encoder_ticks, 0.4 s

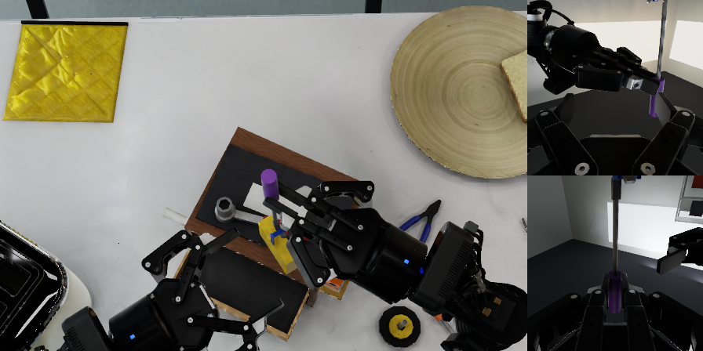R joints 18 -34 50 110 -127 -12 15, 359 -20 367, 50 84 19, -86 51 1, 16. L joints -7 39 -41 -117 134 19 -10, 288 3 359, 49 -86 13, 87 49 -2, 86. Camera 101 5 1175, 33 -1 -94, -3 -100 0
2253,1660,2613,3301,601,1910,2222,16,1966,2495,1580,714,3575,2265,1933,86

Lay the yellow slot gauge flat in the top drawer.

2262,1670,2608,3299,598,1917,2221,0,1946,2483,1616,839,3571,2321,1870,87
